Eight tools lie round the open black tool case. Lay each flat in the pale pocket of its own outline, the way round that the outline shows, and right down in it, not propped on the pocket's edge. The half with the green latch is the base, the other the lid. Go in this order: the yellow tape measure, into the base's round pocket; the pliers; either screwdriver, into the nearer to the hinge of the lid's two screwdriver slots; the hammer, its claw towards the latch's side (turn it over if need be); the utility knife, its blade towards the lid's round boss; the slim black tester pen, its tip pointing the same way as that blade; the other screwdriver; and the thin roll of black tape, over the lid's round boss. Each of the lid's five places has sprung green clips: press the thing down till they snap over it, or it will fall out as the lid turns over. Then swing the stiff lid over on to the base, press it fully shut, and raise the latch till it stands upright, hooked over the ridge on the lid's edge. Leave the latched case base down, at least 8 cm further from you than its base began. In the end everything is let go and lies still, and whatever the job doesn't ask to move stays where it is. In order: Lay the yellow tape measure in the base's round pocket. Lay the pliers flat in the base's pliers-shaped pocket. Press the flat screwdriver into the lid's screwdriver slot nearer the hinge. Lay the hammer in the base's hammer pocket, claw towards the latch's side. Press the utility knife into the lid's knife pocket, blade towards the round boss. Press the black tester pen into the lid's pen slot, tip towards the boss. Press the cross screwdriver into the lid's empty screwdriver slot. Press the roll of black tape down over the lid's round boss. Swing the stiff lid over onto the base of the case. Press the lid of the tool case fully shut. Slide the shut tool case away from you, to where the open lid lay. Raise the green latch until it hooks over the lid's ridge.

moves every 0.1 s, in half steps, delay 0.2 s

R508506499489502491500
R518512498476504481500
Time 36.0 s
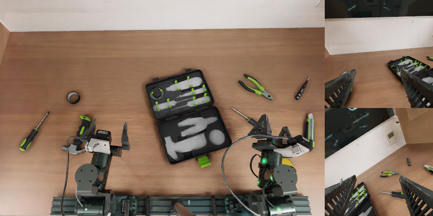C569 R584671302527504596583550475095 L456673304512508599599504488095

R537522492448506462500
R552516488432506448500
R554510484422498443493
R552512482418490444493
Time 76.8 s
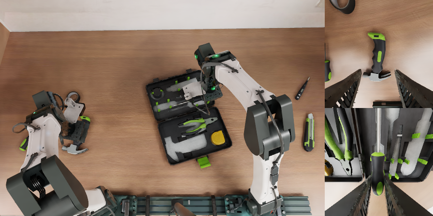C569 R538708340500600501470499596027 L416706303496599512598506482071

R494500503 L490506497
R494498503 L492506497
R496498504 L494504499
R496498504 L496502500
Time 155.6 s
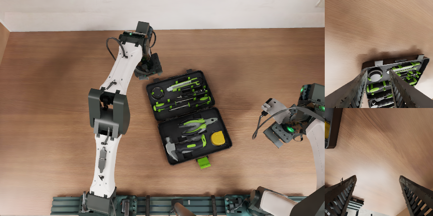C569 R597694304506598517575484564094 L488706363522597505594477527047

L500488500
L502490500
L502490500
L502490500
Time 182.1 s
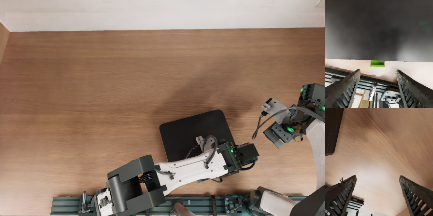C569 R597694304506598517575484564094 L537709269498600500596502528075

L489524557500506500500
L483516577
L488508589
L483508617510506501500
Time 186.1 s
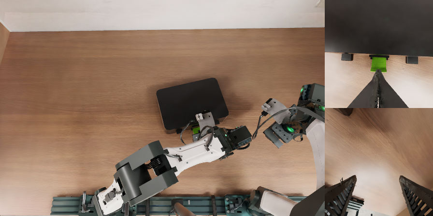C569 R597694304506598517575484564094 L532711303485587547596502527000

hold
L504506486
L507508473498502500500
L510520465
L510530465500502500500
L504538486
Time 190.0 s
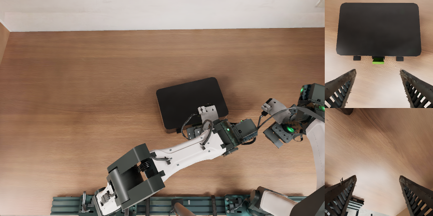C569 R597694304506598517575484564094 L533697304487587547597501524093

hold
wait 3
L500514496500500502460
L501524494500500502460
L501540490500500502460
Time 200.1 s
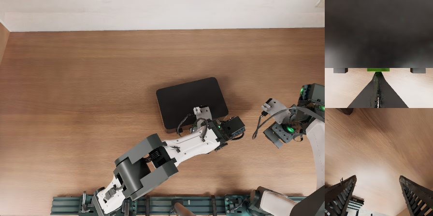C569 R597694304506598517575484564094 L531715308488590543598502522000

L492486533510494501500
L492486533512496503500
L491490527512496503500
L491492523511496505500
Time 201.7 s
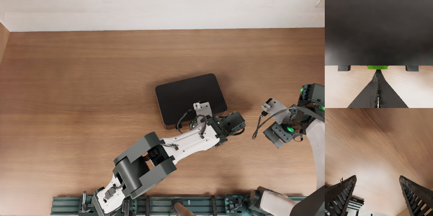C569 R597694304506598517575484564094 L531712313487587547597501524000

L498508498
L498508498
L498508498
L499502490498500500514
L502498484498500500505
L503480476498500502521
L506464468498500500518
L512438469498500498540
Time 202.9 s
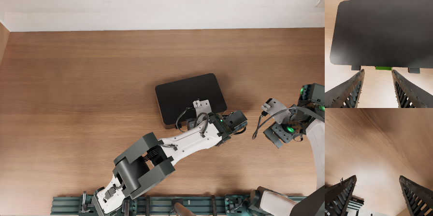C569 R597694304506598517575484564094 L528705314479584550596508526065

L532474451486506484507
L530484449486506484500
L532484449486506484500
L532486449486508484500
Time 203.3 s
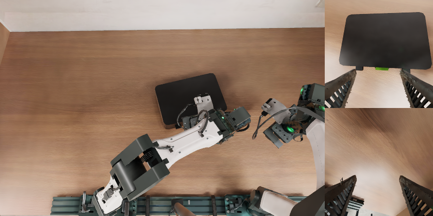C569 R597694304506598517575484564094 L528699315480583552596507527093

L532486449486508484500
L529488455486506484500
L524498463485506486500
L517508474485504490500
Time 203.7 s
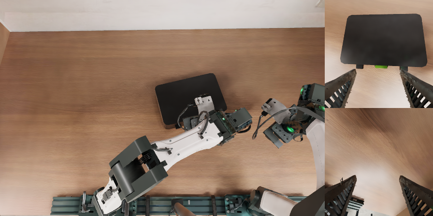C569 R597694304506598517575484564094 L529697314482583552596504527093

L510512481487502494500
L506510487490502497500
L505506493
L502504498
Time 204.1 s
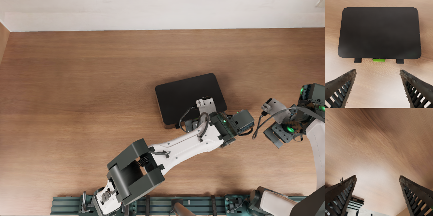C569 R597694304506598517575484564094 L531697310486587548597501525093

hold
hold
hold
hold
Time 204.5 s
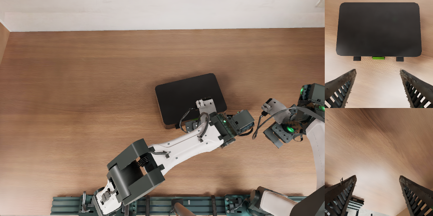C569 R597694304506598517575484564094 L532697309487588546597501525093

hold
hold
hold
hold
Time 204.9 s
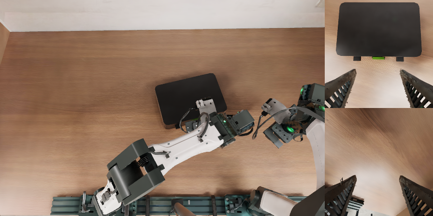C569 R597694304506598517575484564094 L532697309487588546597501525093

hold
hold
hold
hold
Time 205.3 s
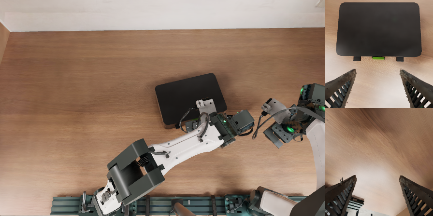C569 R597694304506598517575484564094 L532697309487588546597501525093

hold
hold
hold
hold
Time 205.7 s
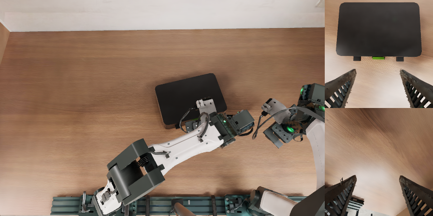C569 R597694304506598517575484564094 L532697309487588546597501525093

done
